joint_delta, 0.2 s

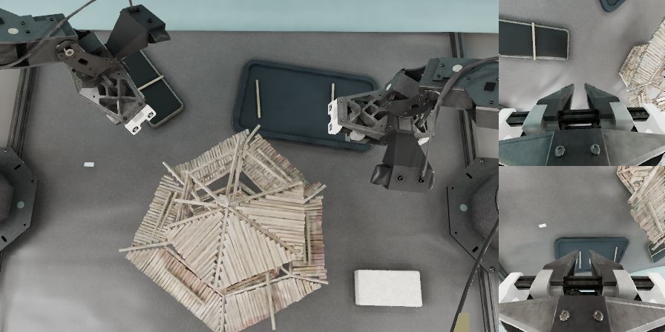R joints -20 -12 43 4 48 -115, 103 -188 124, 0 24 -97, 1 97 24, 18. L joints 31 -9 33 -11 58 -11, 133 180 126, -7 -19 -98, -68 -71 18, 18. Camera -149 -18 803, 28 0 -96, 3 -100 0

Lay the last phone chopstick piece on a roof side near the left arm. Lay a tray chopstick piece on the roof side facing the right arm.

R403652396459538444501 L575615433569501628501
